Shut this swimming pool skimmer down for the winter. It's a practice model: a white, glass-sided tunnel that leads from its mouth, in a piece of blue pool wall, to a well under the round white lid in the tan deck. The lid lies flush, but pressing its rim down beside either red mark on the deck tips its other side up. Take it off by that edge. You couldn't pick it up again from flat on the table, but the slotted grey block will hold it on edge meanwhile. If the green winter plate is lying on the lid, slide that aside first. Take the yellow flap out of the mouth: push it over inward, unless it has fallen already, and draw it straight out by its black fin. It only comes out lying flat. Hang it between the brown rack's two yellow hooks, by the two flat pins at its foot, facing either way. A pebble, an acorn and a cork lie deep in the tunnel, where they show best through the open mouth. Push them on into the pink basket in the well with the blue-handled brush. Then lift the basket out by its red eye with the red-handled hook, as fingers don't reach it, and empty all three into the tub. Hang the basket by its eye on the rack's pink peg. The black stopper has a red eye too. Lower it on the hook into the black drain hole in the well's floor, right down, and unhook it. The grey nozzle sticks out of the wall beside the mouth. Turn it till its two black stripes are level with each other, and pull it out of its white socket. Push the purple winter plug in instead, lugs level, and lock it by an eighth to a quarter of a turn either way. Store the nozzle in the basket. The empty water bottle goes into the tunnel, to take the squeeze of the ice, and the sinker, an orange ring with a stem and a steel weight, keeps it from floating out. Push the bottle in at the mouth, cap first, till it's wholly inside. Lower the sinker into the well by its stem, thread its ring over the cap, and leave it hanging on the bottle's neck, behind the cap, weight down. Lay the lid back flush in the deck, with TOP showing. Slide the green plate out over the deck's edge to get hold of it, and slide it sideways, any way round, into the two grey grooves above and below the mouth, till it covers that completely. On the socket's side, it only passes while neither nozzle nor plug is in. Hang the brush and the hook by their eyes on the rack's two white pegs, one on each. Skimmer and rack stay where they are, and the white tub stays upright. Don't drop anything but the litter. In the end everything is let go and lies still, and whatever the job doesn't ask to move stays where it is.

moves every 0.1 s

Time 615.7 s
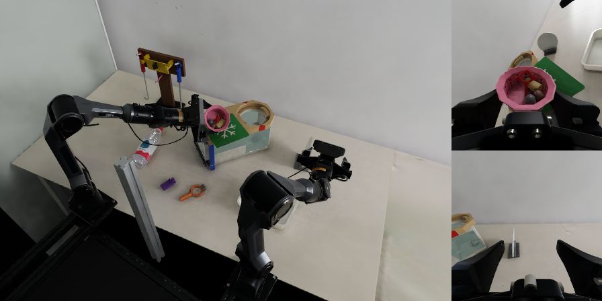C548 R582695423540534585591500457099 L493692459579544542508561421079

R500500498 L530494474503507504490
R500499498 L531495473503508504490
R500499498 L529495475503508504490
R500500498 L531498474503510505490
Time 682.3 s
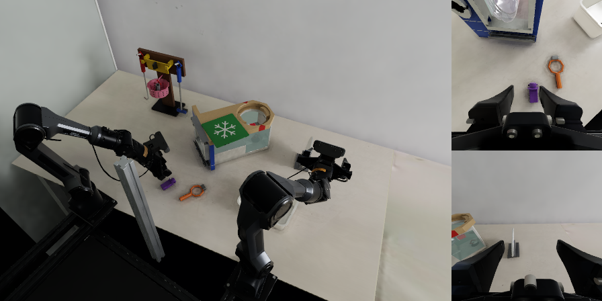C548 R582695422540534585590500457099 L446728432541587527549504413048

L486501484493501511500
L487500483493501511500
L490500488495501508500
L491499490496501507500
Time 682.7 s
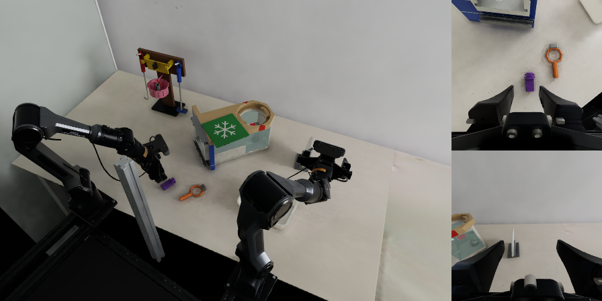C548 R582695422540534585590500457099 L443728427531593520548503413048

L492498491497501506500
L492498491497501506500
L493499492497501506500
L493499493496501505500
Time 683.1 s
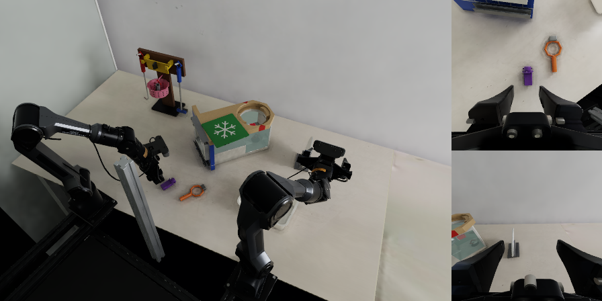C548 R582695422540534585590500457099 L441728424525595516548502412048

L493499493496501505500
L493500493497501505500
L494500496498501504500
L496500498
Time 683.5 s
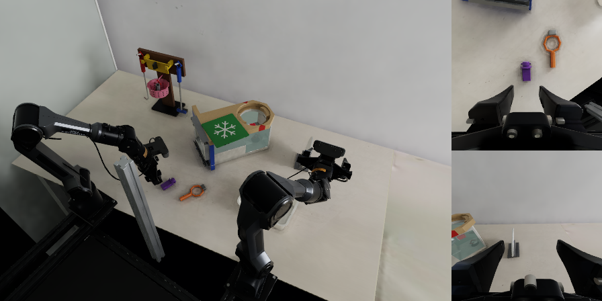C548 R582695422540534585590500457099 L439728423521597513548501412048

L498500499
hold
hold
L504514502500498501500
L508526504500497501500
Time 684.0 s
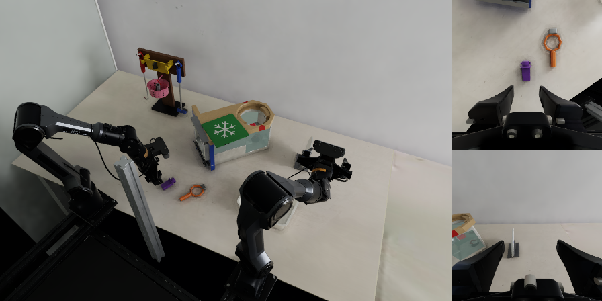C548 R582695422540534585590500457099 L440729422520597512549501413048

L510528505501496500500
L508527505501497500500
L506524504501498500500
L503518503
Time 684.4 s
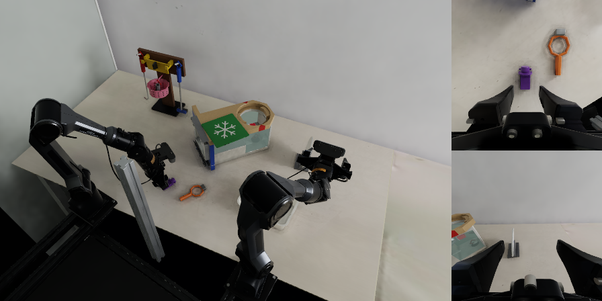C548 R582695422540534585590500457099 L443737424520597513553500415048

L501516502
L500515502
L499515502
L499511502
